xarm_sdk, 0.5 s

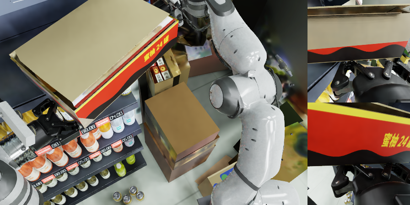R 633 -61 15, -40 91 -12, 91 41 3, 89. L 386 166 16, 49 -86 -14, -87 -50 -1, 89. Camera -12 47 660, 47 -14 -87, -29 -96 0
right.set_servo_cartesian([632.6, -60.5, 14.7, 165.9, -82.9, 128.2])
right.set_gripper_position(848)
left.set_servo_cartesian([385.9, 166.3, 15.6, -175.8, -82.2, -64.5])
left.set_gripper_position(850)

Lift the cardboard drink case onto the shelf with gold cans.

right.set_servo_cartesian([655.6, -42.1, 19.7, 156.7, -82.9, 135.9])
right.set_gripper_position(847)
left.set_servo_cartesian([404.6, 191.8, 18.9, -175.6, -81.9, -62.9])
